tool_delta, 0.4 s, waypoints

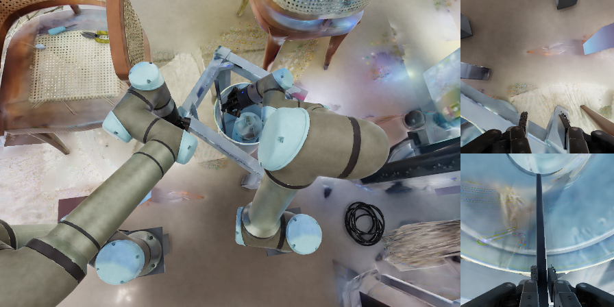R 44 957 466, -61 79 1, -1 1 -100, 14. L -135 843 314, 10 99 -8, -99 11 12, 39. Camera 1334, 7 96 27, 100 -7 0

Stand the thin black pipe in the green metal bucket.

R503501507500500500486 L500500500500500500499
